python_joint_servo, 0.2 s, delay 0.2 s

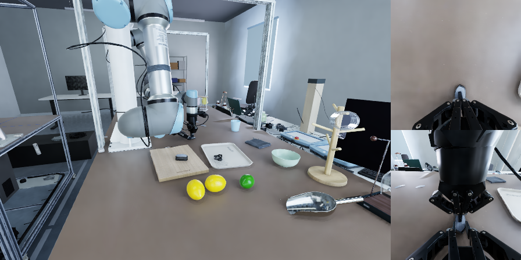R joints 4 -60 83 -53 38 71, 383 -65 16, 81 13 -57, 15 -99 -1, 29. L joints -24 -149 -67 -98 -106 -84, 409 -60 21, 0 0 -100, 18 -98 0, 0. Camera 49 -1247 464, 29 91 -31, 95 -31 0
right.servo_j([0.065, -1.055, 1.455, -0.929, 0.670, 1.239])
right.gripper.move(0.029)
left.servo_j([-0.419, -2.597, -1.176, -1.707, -1.851, -1.464])
left.gripper.move(0.000)

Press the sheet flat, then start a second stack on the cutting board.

right.gripper.move(0.000)
left.servo_j([-0.430, -2.588, -1.254, -1.634, -1.859, -1.456])
left.gripper.move(0.046)
